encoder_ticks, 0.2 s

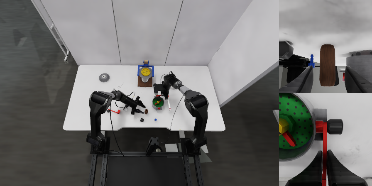R joints 25 119 -85 2 61 -73, 363 -129 69, -1 7 -100, 100 10 -1, 5. L joints -22 118 -54 -75 58 -36, 242 22 49, -23 -79 -56, 96 -27 -1, 42. Camera -151 46 1043, 47 0 -88, 2 -100 1
2333,3401,1078,2067,2743,1221,5,1796,3386,1438,1195,2710,1642,42

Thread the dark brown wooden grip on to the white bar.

2333,3401,1078,2067,2743,1221,0,1792,3429,1446,1126,2741,1721,42
